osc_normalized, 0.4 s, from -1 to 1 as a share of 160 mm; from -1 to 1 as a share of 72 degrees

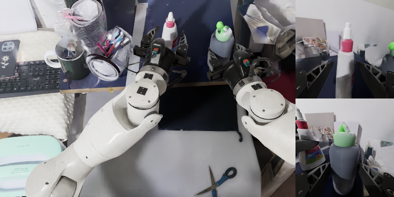R 626 -145 413, 92 33 -21, 34 -94 1, 61. L 653 -5 451, 95 -28 -14, -28 -96 1, 63. Camera -1 4 1276, 48 5 -88, 3 -100 -4

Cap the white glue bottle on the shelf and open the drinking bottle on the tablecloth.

[-0.520, -0.001, 0.077, -0.003, -0.001, 0.000, 0.52, -0.301, 0.083, 0.006, 0.012, 0.004, -0.002, -0.55]
